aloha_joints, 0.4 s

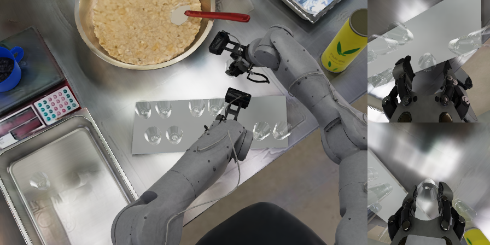R joints -22 -48 38 -53 -29 -25 64, 595 -370 65, 36 21 -91, 49 -87 0, 51. L joints 164 116 -146 -56 -39 19 -36, 408 -244 94, 27 -33 -91, -78 -63 0, 75. Camera 194 53 1194, 27 -16 -95, -51 -86 0
[2.858, 2.022, -2.550, -0.981, -0.677, 0.338, -0.625, 0.62, -0.389, -0.834, 0.661, -0.919, -0.513, -0.438, 1.113, 0.42]

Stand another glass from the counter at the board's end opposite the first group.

[2.777, 1.993, -2.595, -1.028, -0.699, 0.349, -0.661, 0.62, -0.336, -0.798, 0.690, -0.996, -0.463, -0.412, 1.218, 0.08]
